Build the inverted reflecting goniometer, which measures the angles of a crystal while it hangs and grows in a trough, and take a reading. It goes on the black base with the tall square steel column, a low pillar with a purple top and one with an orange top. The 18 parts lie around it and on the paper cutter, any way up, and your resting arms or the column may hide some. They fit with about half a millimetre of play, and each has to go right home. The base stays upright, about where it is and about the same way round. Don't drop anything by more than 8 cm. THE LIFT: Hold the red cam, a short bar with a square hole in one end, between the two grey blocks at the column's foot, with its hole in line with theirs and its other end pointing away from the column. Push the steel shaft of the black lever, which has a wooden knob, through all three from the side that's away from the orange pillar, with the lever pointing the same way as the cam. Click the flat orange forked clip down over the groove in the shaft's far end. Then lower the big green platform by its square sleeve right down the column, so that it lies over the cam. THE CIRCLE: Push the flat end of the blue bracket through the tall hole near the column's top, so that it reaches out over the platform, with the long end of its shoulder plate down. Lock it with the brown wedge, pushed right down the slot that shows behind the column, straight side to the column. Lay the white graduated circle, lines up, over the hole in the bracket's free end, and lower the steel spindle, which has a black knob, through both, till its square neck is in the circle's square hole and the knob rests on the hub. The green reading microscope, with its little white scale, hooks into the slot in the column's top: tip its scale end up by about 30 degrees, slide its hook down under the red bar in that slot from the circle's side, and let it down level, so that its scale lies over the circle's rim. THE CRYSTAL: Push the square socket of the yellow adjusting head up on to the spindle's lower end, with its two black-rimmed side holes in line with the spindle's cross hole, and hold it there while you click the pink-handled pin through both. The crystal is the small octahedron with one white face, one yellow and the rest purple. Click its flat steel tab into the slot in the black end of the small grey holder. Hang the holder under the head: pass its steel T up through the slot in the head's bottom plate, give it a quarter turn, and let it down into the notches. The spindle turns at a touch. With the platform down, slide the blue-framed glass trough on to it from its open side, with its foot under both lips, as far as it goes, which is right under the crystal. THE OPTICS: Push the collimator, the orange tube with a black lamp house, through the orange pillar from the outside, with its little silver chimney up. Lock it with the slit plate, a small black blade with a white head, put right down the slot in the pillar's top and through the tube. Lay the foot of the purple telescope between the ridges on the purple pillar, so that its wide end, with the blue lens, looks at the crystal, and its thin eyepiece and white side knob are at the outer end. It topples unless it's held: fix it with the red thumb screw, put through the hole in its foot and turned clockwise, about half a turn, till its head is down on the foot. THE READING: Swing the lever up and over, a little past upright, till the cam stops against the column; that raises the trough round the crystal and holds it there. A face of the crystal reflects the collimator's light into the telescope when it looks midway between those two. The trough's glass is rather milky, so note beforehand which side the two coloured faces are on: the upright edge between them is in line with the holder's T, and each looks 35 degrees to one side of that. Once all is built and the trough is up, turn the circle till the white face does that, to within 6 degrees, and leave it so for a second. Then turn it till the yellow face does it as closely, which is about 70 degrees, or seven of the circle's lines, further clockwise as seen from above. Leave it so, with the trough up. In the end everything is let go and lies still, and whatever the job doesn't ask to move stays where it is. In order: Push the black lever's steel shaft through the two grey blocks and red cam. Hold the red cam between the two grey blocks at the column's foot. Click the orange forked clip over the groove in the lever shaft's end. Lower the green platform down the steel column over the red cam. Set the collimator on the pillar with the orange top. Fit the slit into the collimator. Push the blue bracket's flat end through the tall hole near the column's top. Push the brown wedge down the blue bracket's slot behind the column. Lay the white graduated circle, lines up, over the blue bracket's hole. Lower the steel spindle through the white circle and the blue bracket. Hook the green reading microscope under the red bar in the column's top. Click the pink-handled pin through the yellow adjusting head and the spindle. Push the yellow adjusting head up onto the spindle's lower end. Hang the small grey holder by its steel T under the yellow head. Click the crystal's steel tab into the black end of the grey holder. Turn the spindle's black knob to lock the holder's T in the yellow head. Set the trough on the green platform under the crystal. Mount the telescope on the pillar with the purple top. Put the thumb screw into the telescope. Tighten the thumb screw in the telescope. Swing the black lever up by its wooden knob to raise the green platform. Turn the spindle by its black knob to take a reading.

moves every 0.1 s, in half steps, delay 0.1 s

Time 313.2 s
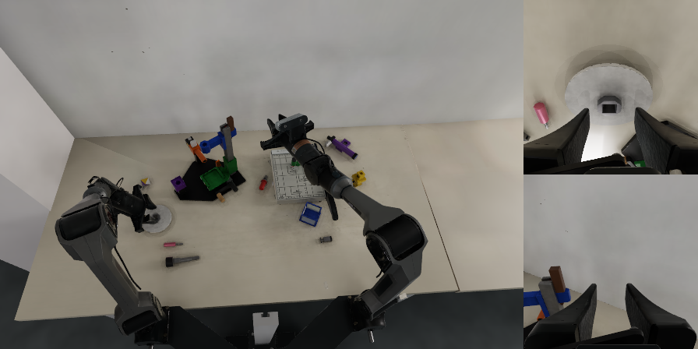C559 R513680404454517587589502546030 L412751361537592513477496597047

L508516495
L508512495
L508510495
L505510496
L505510496
L505510496
L505510496
L505508496
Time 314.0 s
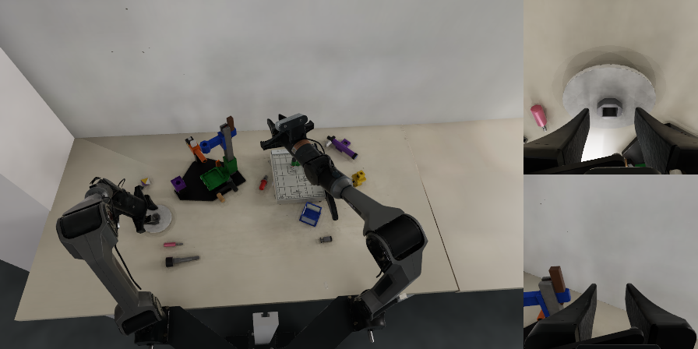C559 R513680404454517587589502546030 L413753361537592512477496597047

L505506496
L502504497
L502504497
L502504497
L502504497
L502504497
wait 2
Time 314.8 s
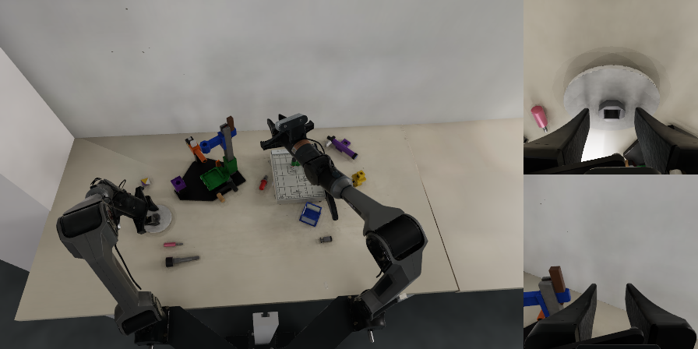C559 R513680404454517587589502546030 L413754361537592512477497597047

hold
L500500500500500500460
L500500500500500500460
L500500500500500500467
L500500500500500500473
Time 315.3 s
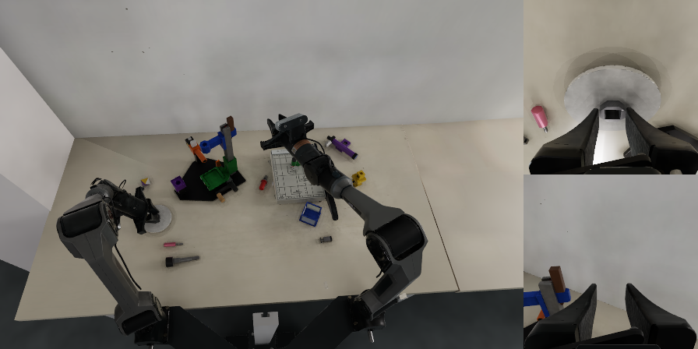C559 R513680404454517587589502546030 L413754360538592512477497597027

L500500500500500500473
L500500500500500500473
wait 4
R493514496506496487500 L500480500
R486528492511490474500 L500460500
R481540489516486465500 L522442490499506497490
R476550485517484461500 L542430481501512494490
